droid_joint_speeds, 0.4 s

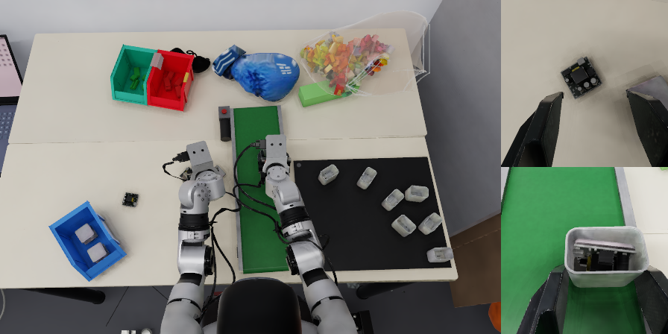R joints -72 2 -7 59 15 38 -19, 472 -41 51, 79 4 -61, 3 -100 -3, 46. L joints -65 7 14 29 -44 74 64, 407 155 60, 50 33 -80, 33 -93 -17, 51. Camera 30 8 1008, 39 1 -92, 0 -100 -1

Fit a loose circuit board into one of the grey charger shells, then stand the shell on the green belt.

[-0.01, -0.01, 0.03, 0.01, 0.02, 0.00, 0.00, 0.62, -0.09, -0.14, 0.22, 0.40, 0.00, -1.08, 0.31, 0.39]
